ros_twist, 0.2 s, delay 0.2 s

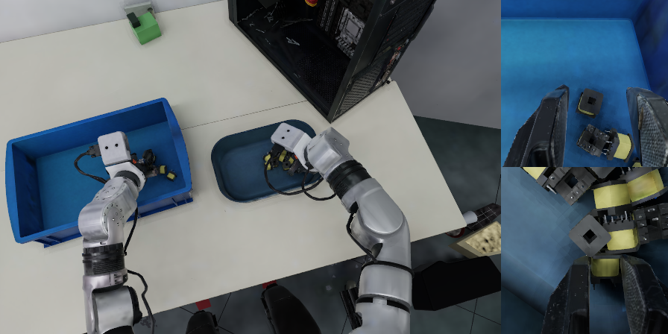R 375 -185 21, 20 19 -96, 65 -76 -1, 14. L 466 144 74, 76 -18 -63, -7 -98 20, 33. Camera 118 -9 761, 35 -9 -93, -25 -97 0

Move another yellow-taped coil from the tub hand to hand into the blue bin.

right_twist: {linear: {x: -0.005, y: 0.103, z: 0.148}, angular: {x: 0.11, y: -0.65, z: 0.79}}
right_gripper: {position: 0.000}
left_twist: {linear: {x: -0.131, y: -0.126, z: 0.130}, angular: {x: -0.72, y: 0.19, z: -0.83}}
left_gripper: {position: 0.033}
